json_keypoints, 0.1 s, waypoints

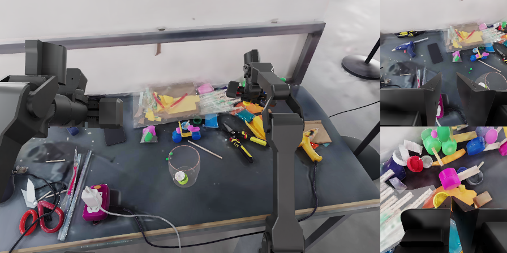R 564 -333 40, 42 -22 -88, -46 -89 1, 0. L 294 181 295, 65 -11 -76, -16 -99 1, 22. Camera -132 3 699, 66 -9 -74, -13 -99 0
{"right": {"points": [513.8, -306.3, 145.8, 568.5, -324.3, 40.0, 559.3, -342.1, 40.2]}, "left": {"points": [216.4, 193.5, 385.3, 290.7, 160.3, 294.8, 297.2, 201.4, 294.6]}}

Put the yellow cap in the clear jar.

{"right": {"points": [473.5, -264.0, 198.1, 529.1, -282.1, 92.8, 520.0, -299.9, 92.9]}, "left": {"points": [215.9, 192.3, 385.8, 290.8, 159.9, 295.4, 296.8, 201.1, 295.2]}}
